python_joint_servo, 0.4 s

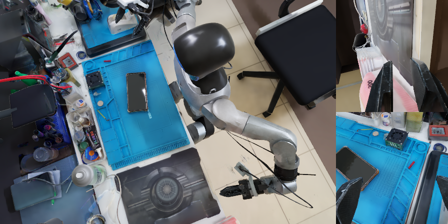R joints 36 -62 -96 -35 64 83 59, 162 -281 175, 74 34 -58, 38 -92 -5, 82. L joints 83 62 34 20 55 -51 65, 47 373 37, 91 -15 -39, -38 7 -92, 17. Camera 202 241 862, -10 -25 -96, -93 36 0
right.servo_j([0.634, -1.075, -1.672, -0.611, 1.121, 1.445, 1.027])
right.gripper.move(0.082)
left.servo_j([1.445, 1.076, 0.599, 0.342, 0.965, -0.894, 1.136])
left.gripper.move(0.017)

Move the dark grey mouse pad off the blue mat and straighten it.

left.servo_j([1.488, 1.061, 0.629, 0.337, 0.981, -0.915, 1.174])
